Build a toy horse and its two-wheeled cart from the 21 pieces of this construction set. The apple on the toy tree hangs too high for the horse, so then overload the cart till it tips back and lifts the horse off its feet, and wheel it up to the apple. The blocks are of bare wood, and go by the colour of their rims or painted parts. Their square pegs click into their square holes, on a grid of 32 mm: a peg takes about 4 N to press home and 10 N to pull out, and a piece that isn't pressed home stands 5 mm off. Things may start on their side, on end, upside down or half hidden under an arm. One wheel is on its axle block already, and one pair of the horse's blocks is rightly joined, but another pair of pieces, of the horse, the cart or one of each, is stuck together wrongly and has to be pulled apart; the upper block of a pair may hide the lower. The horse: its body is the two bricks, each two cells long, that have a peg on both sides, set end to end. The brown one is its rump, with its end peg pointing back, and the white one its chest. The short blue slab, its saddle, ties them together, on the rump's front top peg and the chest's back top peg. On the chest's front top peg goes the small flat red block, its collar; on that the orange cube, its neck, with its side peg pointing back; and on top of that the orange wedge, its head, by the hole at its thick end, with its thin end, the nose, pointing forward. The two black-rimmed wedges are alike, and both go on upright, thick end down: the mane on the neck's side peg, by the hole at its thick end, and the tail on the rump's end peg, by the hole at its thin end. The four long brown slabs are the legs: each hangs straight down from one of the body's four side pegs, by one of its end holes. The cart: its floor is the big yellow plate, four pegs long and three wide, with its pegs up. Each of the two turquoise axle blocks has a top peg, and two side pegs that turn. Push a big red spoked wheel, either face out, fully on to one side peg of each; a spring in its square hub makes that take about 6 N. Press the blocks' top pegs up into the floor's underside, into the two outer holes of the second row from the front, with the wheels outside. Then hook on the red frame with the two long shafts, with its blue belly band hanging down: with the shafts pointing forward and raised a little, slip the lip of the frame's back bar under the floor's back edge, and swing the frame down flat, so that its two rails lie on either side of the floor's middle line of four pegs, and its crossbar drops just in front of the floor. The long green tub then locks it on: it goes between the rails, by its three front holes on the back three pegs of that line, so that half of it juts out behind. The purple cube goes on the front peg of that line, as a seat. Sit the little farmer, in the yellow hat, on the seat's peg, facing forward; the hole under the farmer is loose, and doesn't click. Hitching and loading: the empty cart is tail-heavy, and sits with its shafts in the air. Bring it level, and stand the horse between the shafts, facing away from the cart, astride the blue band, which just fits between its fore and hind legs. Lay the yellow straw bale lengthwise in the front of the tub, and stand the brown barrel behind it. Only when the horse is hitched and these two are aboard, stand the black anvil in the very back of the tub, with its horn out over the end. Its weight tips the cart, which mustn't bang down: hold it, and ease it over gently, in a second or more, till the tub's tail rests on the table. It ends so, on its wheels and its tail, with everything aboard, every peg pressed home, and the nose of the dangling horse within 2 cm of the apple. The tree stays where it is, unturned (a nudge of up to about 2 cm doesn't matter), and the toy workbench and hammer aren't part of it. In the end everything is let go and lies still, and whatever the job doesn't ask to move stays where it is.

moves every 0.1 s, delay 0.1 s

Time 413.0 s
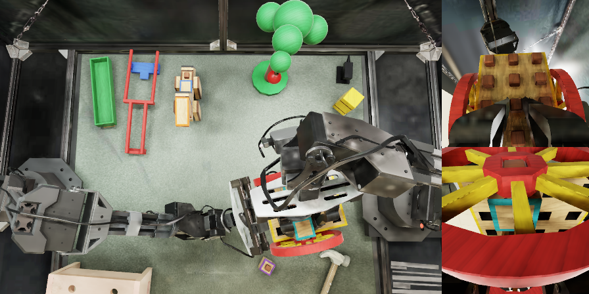C581 R531631237511587453402501479031 L532639246574436522528500404012

R497516504497502494490 L499497500
R497516505498500495490 L500496500
R498515505499499497490 L500498500
R498515504502497498490 L499497500
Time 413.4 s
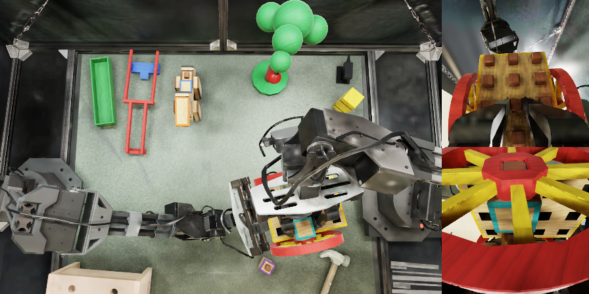C581 R531631237511586450402500479031 L532639246574436522528499404012

R498515504504497500490 L499497500
R498515503507497498490 L499497499
R497515503508498496490 L500497499
R497514503507501494490 L500497499
